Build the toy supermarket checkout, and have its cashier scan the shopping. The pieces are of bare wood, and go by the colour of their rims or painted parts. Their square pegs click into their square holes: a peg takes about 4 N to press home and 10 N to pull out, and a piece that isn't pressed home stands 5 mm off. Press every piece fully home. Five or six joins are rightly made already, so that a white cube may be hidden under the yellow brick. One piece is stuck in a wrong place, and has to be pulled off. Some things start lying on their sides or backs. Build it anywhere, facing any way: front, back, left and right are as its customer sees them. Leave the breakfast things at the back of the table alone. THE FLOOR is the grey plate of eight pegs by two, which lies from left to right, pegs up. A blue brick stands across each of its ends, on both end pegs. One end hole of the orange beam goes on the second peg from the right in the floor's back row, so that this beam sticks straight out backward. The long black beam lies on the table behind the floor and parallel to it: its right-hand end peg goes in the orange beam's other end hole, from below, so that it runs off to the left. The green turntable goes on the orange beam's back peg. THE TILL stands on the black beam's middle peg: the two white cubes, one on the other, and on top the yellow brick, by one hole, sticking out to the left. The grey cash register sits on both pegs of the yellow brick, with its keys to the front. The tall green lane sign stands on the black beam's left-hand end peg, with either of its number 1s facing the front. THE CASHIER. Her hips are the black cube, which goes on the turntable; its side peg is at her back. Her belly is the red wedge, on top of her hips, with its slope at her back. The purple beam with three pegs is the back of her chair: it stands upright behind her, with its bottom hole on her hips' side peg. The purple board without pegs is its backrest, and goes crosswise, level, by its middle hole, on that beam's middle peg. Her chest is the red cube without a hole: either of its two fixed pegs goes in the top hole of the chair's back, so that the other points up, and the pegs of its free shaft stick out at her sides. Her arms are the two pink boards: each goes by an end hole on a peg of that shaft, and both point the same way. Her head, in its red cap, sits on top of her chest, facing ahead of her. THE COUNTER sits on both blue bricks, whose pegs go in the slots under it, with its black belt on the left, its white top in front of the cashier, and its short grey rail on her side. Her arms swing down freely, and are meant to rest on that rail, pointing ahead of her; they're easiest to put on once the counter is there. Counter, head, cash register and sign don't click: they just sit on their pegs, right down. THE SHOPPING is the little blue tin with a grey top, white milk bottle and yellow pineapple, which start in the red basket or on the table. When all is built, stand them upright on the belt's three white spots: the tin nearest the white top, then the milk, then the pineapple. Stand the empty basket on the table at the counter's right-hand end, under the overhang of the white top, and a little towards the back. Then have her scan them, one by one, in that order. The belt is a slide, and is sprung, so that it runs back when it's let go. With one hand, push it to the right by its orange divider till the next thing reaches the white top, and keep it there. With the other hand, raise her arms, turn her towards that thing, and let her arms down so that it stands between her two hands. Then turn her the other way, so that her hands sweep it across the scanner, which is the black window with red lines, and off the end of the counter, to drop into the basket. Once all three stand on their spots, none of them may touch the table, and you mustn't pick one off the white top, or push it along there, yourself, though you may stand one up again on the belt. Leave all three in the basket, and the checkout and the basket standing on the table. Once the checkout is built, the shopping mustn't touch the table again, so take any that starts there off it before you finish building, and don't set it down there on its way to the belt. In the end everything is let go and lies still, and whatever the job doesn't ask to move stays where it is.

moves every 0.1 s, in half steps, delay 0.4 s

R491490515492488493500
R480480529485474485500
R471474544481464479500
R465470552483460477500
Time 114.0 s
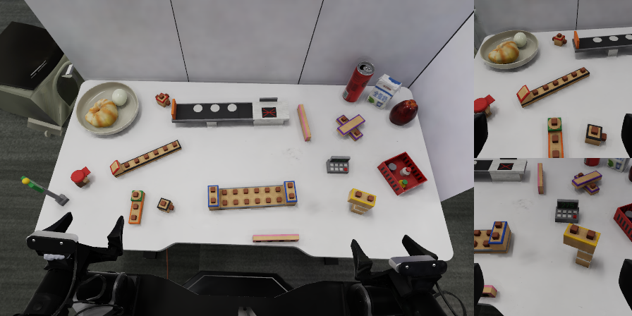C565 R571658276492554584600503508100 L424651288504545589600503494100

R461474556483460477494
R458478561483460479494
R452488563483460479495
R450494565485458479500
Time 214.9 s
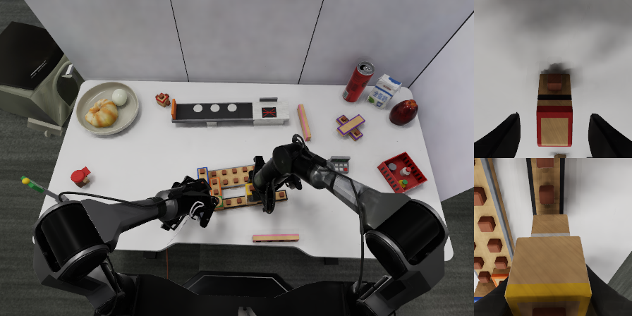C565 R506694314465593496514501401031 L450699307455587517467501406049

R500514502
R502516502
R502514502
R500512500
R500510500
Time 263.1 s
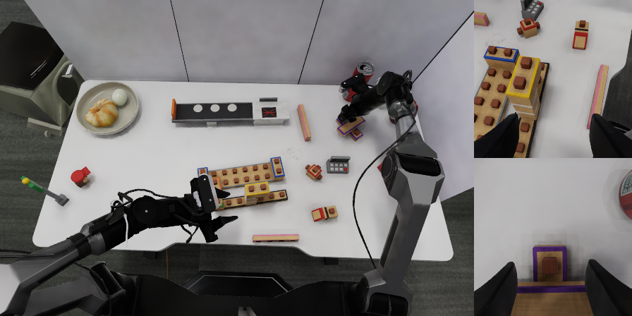C565 R586704383483596524584501555049 L494670298574562524532498405051

R496494498
R496494498
R496494498
R496494498
R496494500
R496494500
R498496500
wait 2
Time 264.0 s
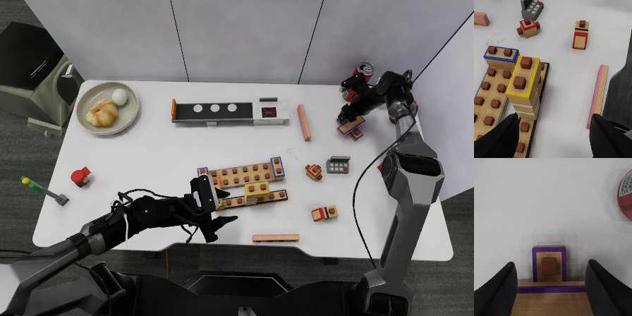C565 R586704383483596524584501554049 L494670298574562524532498405051

hold
hold
R498520502
R496532506
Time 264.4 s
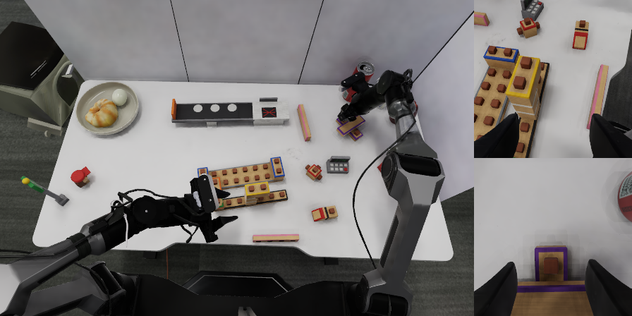C565 R586703383483596524584501555049 L494670298574562524532498405051

R494540508
R496538508
R496536508
R496532508
R497532510
R497530510
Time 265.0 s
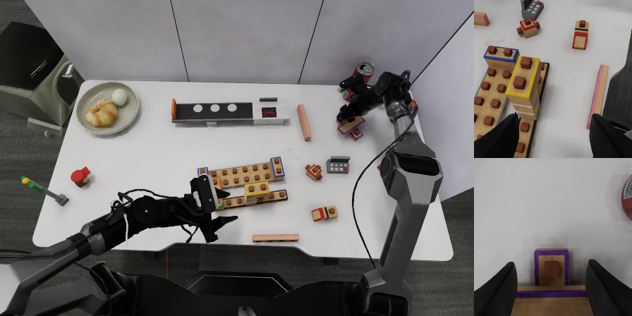C565 R586705383483596524584501555049 L494670298574562524532498405051

R499524510
R499520512
R499520512
R499518512
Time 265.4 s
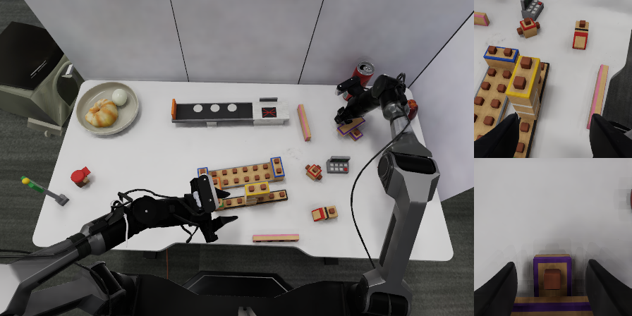C565 R585709384483596523584501555049 L494670298574562524532498405051

R499516512
R501512510
R500510508
R500508508
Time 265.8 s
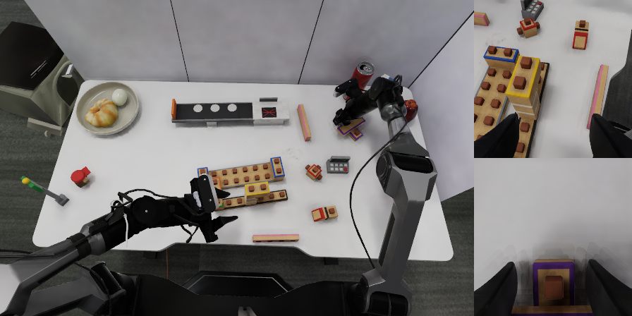C565 R585712384483596523584502555049 L494670298574562524532498405051

R500506508504502500460
R500506508502502500460
R500506506502502500466
R500506502500500500470
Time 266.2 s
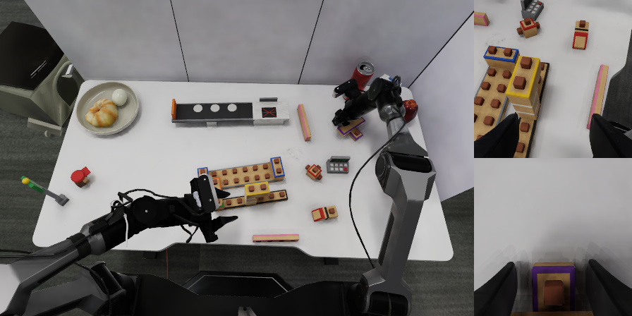C565 R584713384483596523584502555049 L494670298574562524532498405051

R500506502500500500470
R500506502500500500470
R500506500
R500506500
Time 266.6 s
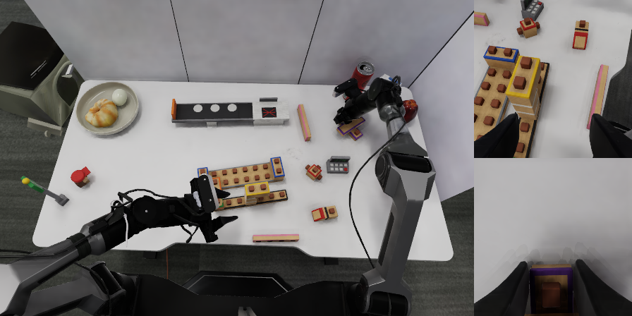C565 R585712385484596524584501554030 L494670298574562524532498405051

R500506500
R500504500
R500504500
R500504500
R500504500
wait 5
R500480500
R500456498
R479440489498516500490
R461424480494532500490
R446420469492542500490
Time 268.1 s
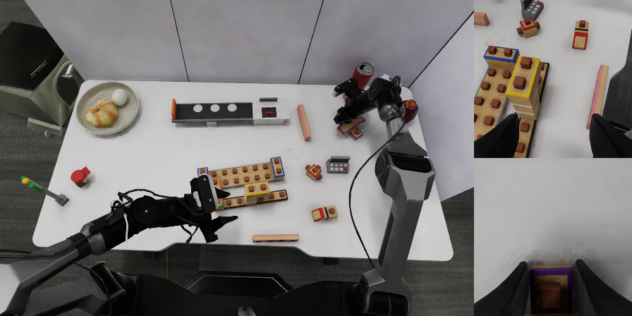C565 R585712386484596524584501554030 L494670298574562524532498405051

R444424461492546500490
R449438451492548500490
R453448449492550498490
R457454447494550498490
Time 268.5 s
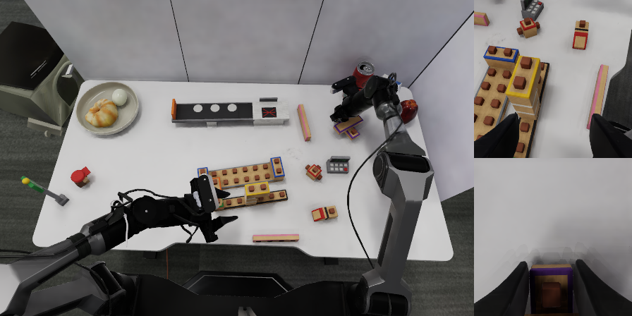C565 R581709385486596524589502545030 L494670298574562524532498405051

R459456444496550496490
R462460440498550496490
R464462438498550496490
R468464434500550496490
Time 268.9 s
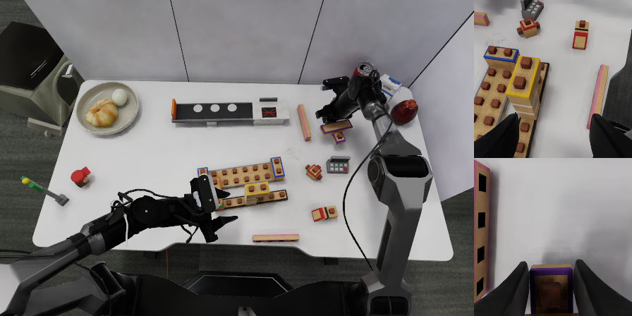C565 R571703378493598520598503520030 L494670298574562524532498405051

R470468430502550496490
R473470425504550496490
R475472423506550496490
R479474419508550496490
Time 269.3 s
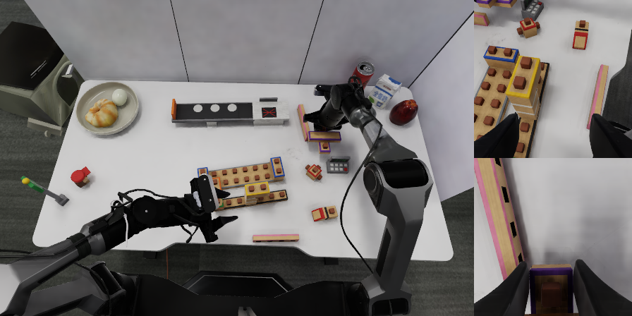C565 R563702368501599517600500493031 L494670298574562524532498405051

R481476417510550495490
R487478421510548495490
R494478430510542495490
R498478442510534497490
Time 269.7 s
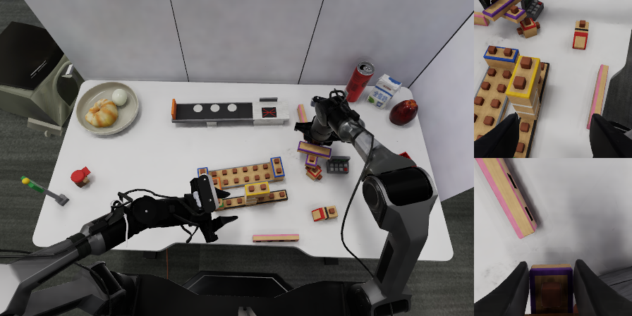C565 R557701358508599515595498469031 L494670298574562524532498405051

R504476462508522498490
R504476470508518498490
R506478472508516498490
R506478470508516500490
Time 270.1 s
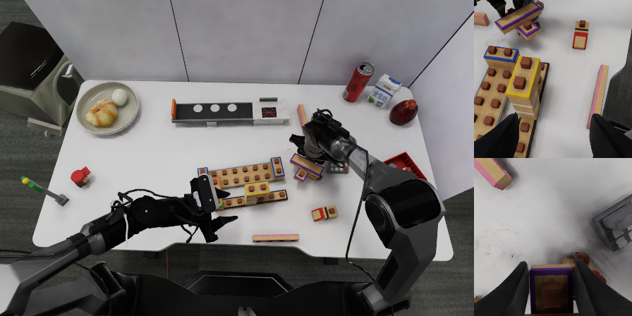C565 R553701345515598516584496446031 L494670298574562524532498405051

R506478472508514500490
R507478476508512498490
R507478478506512498490
R509478479506512498490
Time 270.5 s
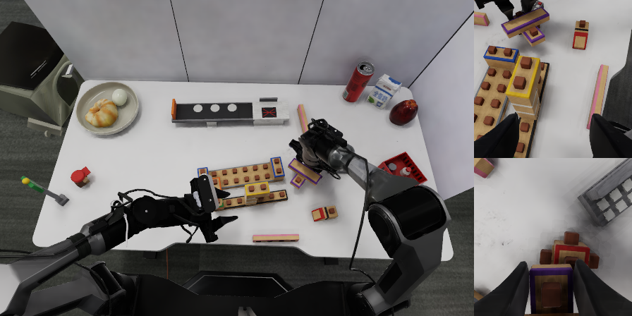C565 R552701339518597517576497436031 L494670298574562524532498405051

R509478477506512498490
R509480483504508498490
R509480489504504498490
R510480493
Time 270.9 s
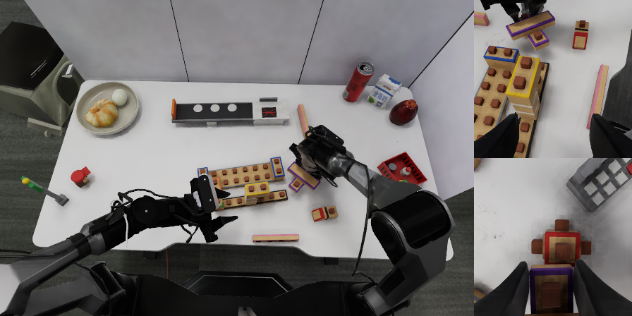C565 R552701335519596518572499431031 L494670298574562524532498405051

R510478493
R510478493
R512478495
R510484495
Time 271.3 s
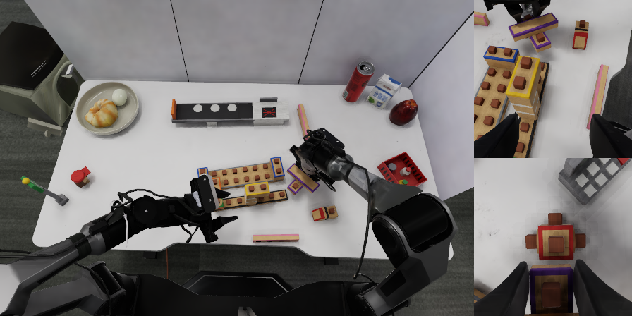C565 R551701334520596519569500428031 L494670298574562524532498405051

R508492496
R506496494
R506498496
R504500498
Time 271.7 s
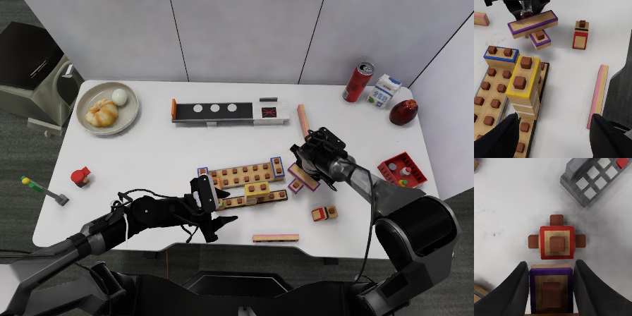C565 R552699334519596521570502428031 L494670298574562524532498405051

hold
hold
hold
R511504509
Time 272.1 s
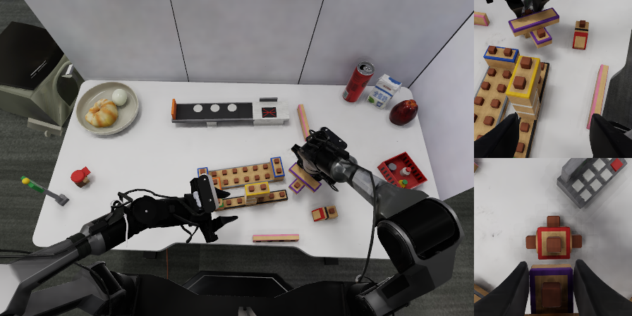C565 R552698334520596521570501428031 L494670298574562524532498405051

R519506517
R523508523498502500490
R522508525
R516508525
R511506521
R509506521
R505506518
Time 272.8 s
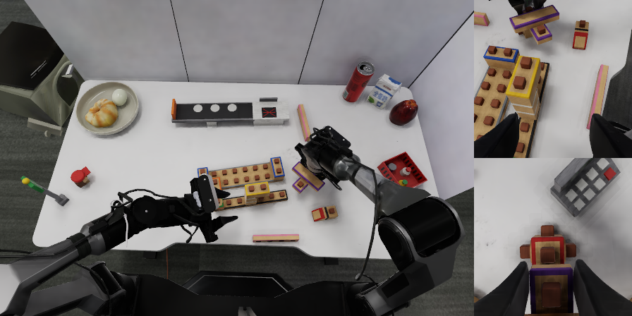C565 R555698334521596520569500428031 L494670298574562524532498405051

R499510514
R493514510
R493512508
R493510508
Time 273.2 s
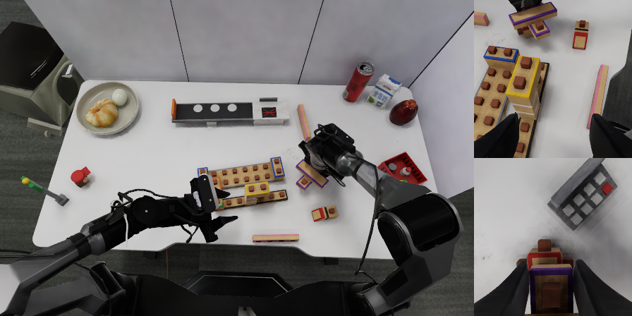C565 R558699336521596519569499427031 L494670298574562524532498405051

R494508508
R494508506
R494508506
R494508506
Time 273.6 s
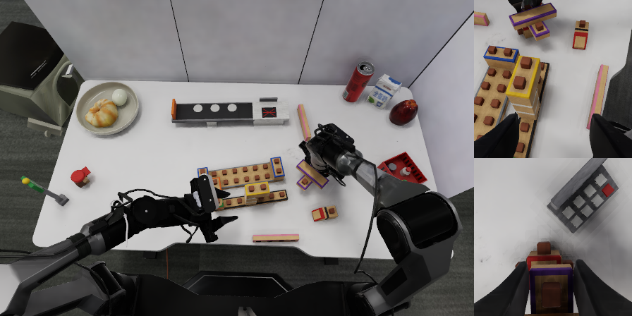C565 R558700337522596518569498427031 L494670298574562524532498405051

R496506506
R498502504
hold
hold
hold
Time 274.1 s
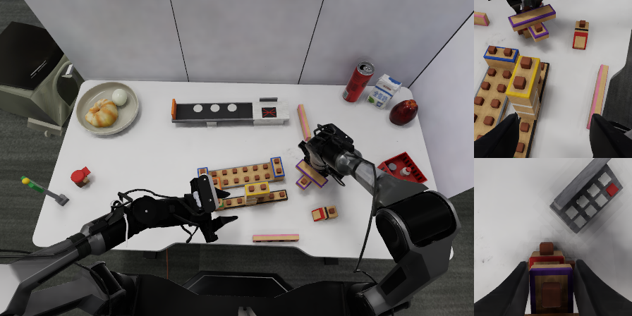C565 R558701337521596519569499428031 L494670298574562524532498405051

R500498504
R500496508502500502490
R500496506
R500498504
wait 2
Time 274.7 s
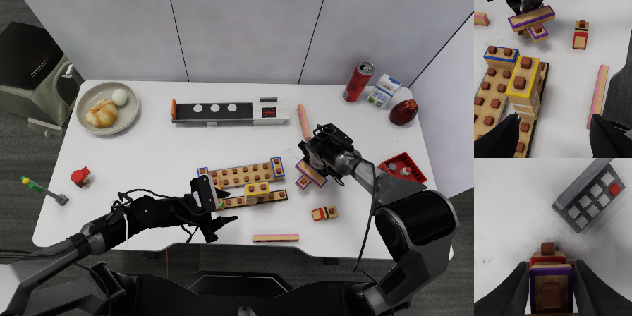C565 R558701337521596519569499428031 L494670298574562524532498405051

hold
R498498500
R494500500500498502490
R496502500
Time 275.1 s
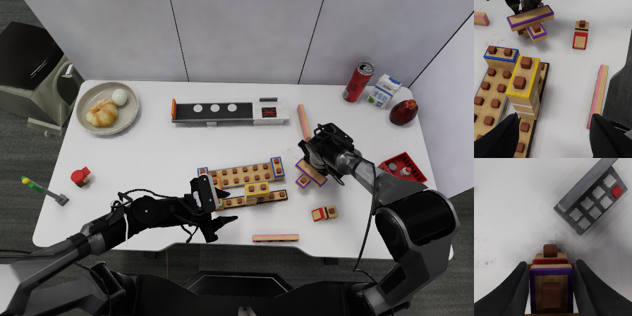C565 R558701338520596520569500428031 L494670298574562524532498405051

R496506498
R498508498
R500510496498500500490
R502512494
R502514492
R502512492
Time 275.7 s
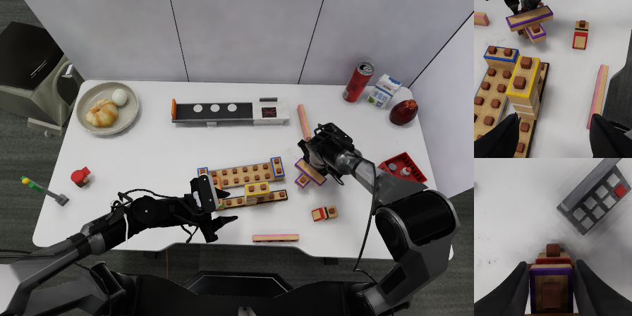C565 R557701339519596520569501428031 L494670298574562524532498405051

R502510492
R502510492
R502510492
R502510492
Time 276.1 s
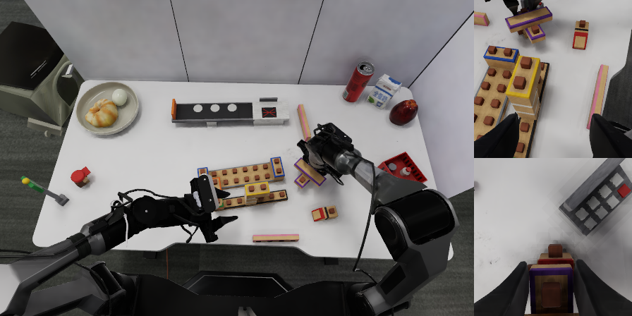C565 R557702339519596521569502428031 L494670298574562524532498405051

R502510492
R502510494
R502510494
R502508494
R502508494
R502508494
R502508494
R502508494
R502508494
R502508494
R502508494
R506490496
R508472498
R508474498
R506478500
R502476504
R502476506
R502482506
R502488506
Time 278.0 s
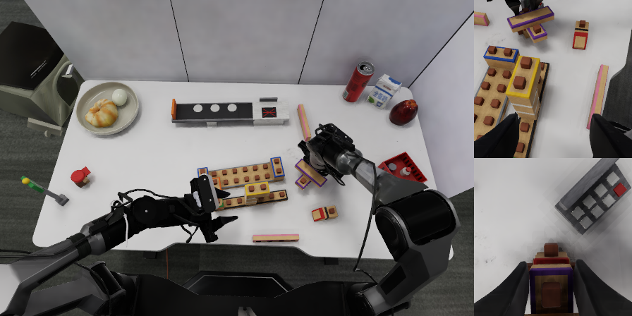C565 R558702338519596519570501428031 L494670298574562524532498405051

R500492508
R500490506
R500490506
R500492506
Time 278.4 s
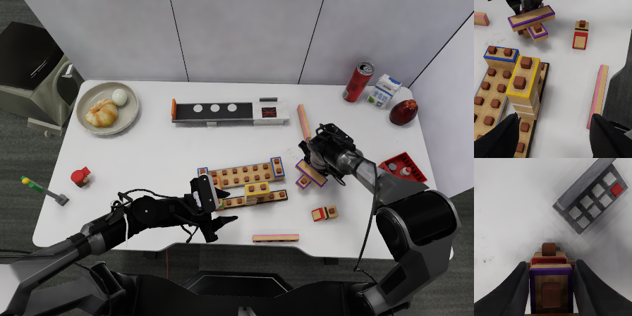C565 R558701338519596519569500428031 L494670298574562524532498405051

R500490506
R500490506
R500492506
R500492506
R500492506
R500494504
R500496502
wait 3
R498502498
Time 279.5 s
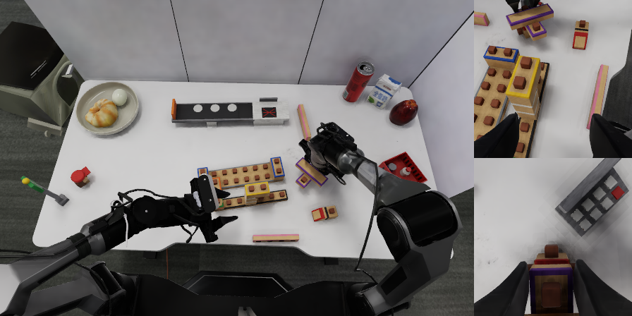C565 R558701338519596520569501428031 L494670298574562524532498405051

R496504496
R496504496
R496504496
R498504496
R498504496
R498504496
R498504496
R498504496
R500504498
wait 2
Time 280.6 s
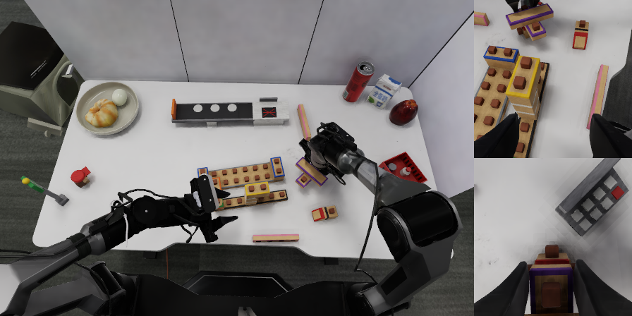C565 R558700339519596520569502427031 L494670298574562524532498405051

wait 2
R500502500
R500506498498500498490
R500508498
R500510498
R498512498
R500514498
R500514498
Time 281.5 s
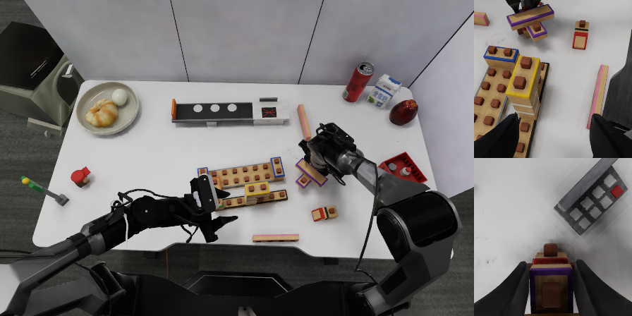C565 R558701338519596520569501428031 L494670298574562524532498405051

R498510500
R498510500
R498510500
R498510500
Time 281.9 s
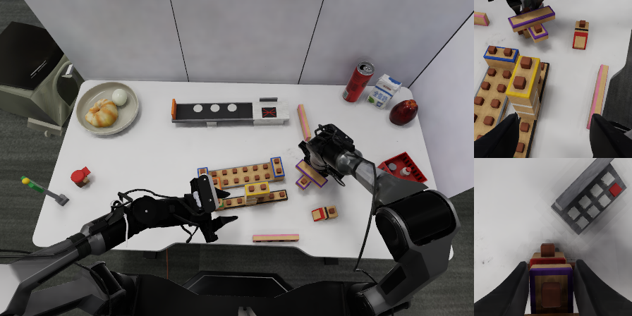C565 R558702338520596519569500428031 L494670298574562524532498405051

R498510500
R498510500
R500508500
R500508498
R500508498
R500508500
R500508500
R500508498
R500508498
R500508498
R500508498
R498490502
R498472504
R498474502
R498476504
R498480502
R498480502
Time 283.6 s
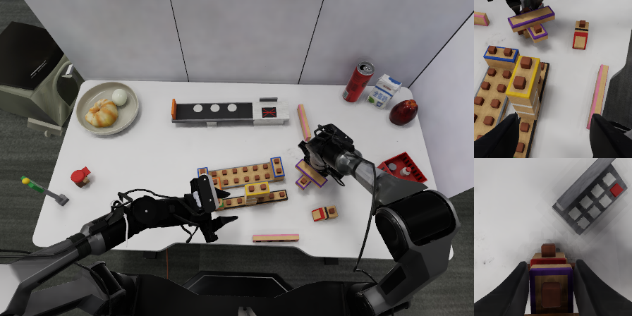C565 R558702338520596519569500428031 L494670298574562524532498405051

R498486502
R500492502
R500494502
R500494502
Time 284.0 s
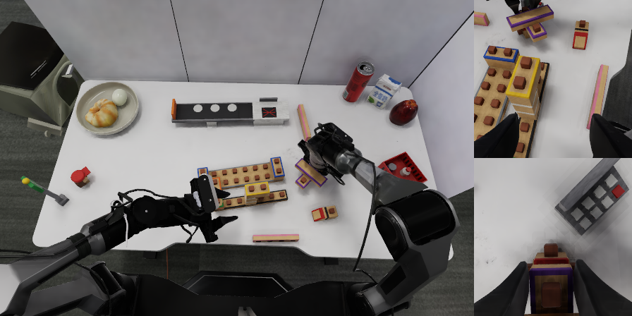C565 R558701338520596519569500428031 L494670298574562524532498405051

R500494502
R500492502
R500492502
R500492502
